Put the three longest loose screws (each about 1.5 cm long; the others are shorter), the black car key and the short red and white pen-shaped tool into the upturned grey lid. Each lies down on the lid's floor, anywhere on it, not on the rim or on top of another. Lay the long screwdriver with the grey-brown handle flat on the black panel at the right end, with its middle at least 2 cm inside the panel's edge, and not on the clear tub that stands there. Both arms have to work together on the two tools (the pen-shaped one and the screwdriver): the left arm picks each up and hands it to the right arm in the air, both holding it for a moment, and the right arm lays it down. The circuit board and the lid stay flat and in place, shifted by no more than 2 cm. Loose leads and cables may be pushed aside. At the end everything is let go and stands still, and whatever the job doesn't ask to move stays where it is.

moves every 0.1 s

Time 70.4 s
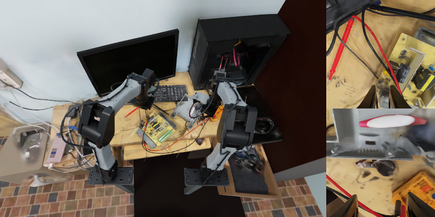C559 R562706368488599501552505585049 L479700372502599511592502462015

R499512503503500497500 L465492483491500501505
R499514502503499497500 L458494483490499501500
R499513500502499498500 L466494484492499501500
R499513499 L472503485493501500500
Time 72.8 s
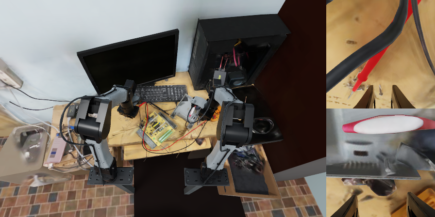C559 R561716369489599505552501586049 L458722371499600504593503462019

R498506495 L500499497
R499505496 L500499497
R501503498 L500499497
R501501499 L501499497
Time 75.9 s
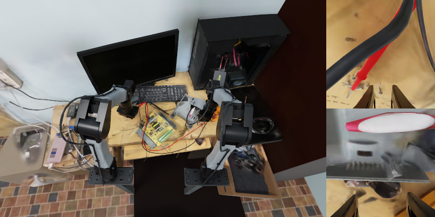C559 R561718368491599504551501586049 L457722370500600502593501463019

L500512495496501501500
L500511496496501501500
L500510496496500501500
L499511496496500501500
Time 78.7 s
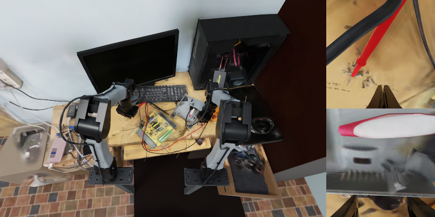C559 R560722369491599505551501586049 L457719368499600497593500463003

R500511502 L504479501
R500512501 L504478503
R499512501 L505477504503500500500
R499510501 L504480504503500500500
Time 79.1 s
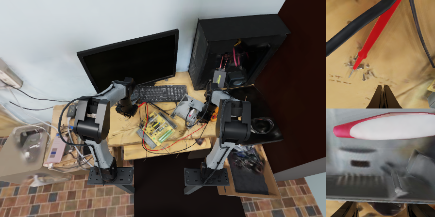C559 R560723369491599505551501586049 L457716367498600496593500463003

R499509500 L504483503
R499509500 L503486503
R499509500 L503487503503500499500
R499509500 L503487504503500499500
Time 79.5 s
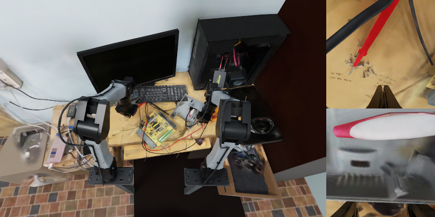C559 R560723369491599505551501586049 L457715367498600495593500464003

R499509500 L504487504504500499500
R499509500 L504487505504501500500
R499509500 L504487505504501500500
R500509500 L503488505504500500500
R499509500 L503488505504500500500
R499509500 L503488505504500500500
R499509500 L503488505504500500500
R499509500 L503488505504500500500
R499509500 L503489504503501500500
R499509500 L502492503
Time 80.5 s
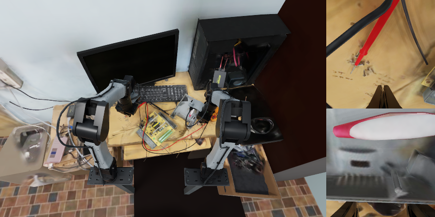C559 R560723369491599505552501586049 L458712368499600499593500464003

R500509500 L501497501
R499509500
R499509500
R499509500
R499509500
R499509500
R499509500
R499509500
R499509500
R499509500
R499509500
R499509500
R499509500
R499509500
R500509500
R499509500
R499509500
R499509500
R499509500
R499509500
R500502500
R501496500
R502495499498494499500
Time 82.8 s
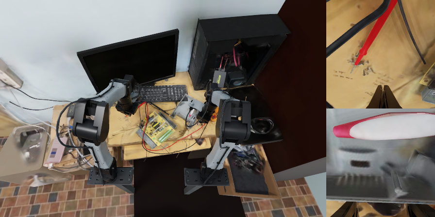C559 R560723369491599505551501586049 L458712368499600499593500463003

R503495500498489498500
R504496500498484497500
R505497501498482496500
R505500500499484497500
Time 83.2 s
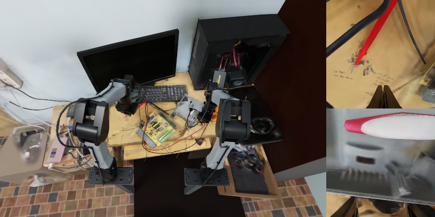C559 R560723369491600502542501591049 L458712368499600499593500463003

R505503500499488497500
R505505501499492498500
R504507501499494498500
R504509501500496498500
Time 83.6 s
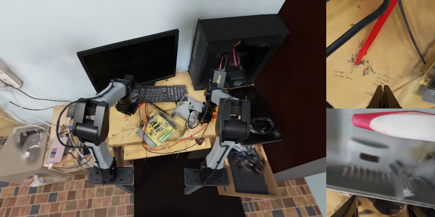C559 R561724369492600502536501593049 L458712368499600499593500463003

R504509501499496498500
R504509500499497498500
R504508500499497498500
R504508500499497498500
R503508500499497499500
R503508500499497498500
R504509500499497498500
R504509500499497499500
R504502500499497498500
R504496500499497498500
R505496500499495498500
R506496501500493498500
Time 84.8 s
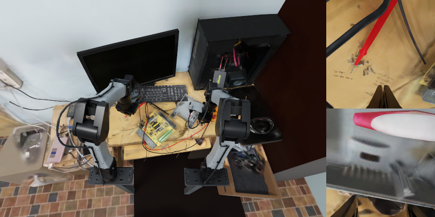C559 R561724368492600501534501594049 L458712368499600499593500463003

R506496502500494499500
R505497502500495499500
R504498502500496499500
R503499502500497499500
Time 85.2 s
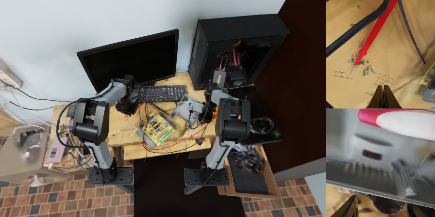C559 R561724368493600501531501595049 L458712368499600498593500463003

R503502502
R504504502
R504506502
R504508502
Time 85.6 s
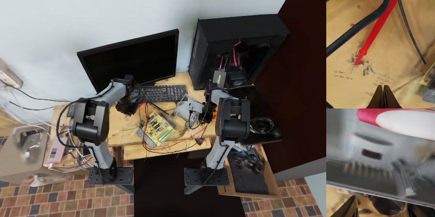C559 R561724368493600501531501595049 L458712368499600498593500463003

R503507502
R503506501
R503506500
R503506500
R503506501
R503506500
R503506501
R503506501
R503506500499498500494
R503506500499498500494
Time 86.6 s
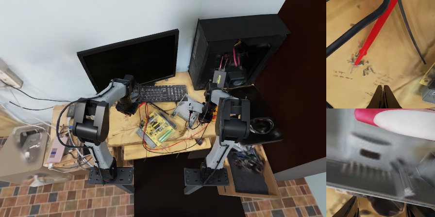C559 R561724369493600501531501595046 L458712368499600498593500463003

R503505500499498500488
R502505499499498500488
R502505499499498500488
R502505499499498500488
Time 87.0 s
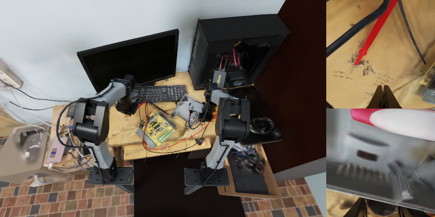C559 R561724369493600502531500595033 L458712368499600498593500463003

R502506498498498500488
R502505498498498500488
R503505498498498500494
R503505499499499500494
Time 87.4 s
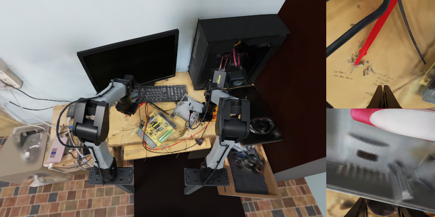C559 R561724369493600502531500595032 L458712368499600498593500463003

R503505499499498500494
R502505499499498500504
R503494498 L506489500501500499500
R503483498 L512477501503500499500
R504469499 L527461503505501498500
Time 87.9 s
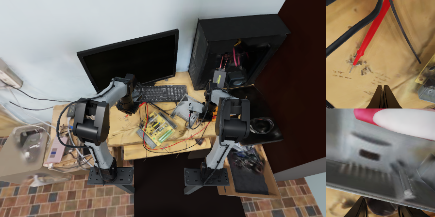C559 R561724369493600501531501595032 L459710369499600499593500462003

R505456500 L537450503507501497500
R505446501 L542456504509500496500
R505443499 L542468503509499496500
R505445495 L539480503507498496500
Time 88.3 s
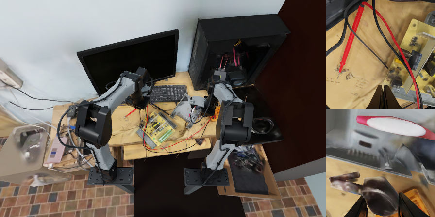C559 R562710371494600503530499595032 L475698371503600508590501456003

R504459493 L527487503505497497500
R514465492 L529492508506496496500
R523467492 L532498510506496497500
R531464496 L539502513506497496500
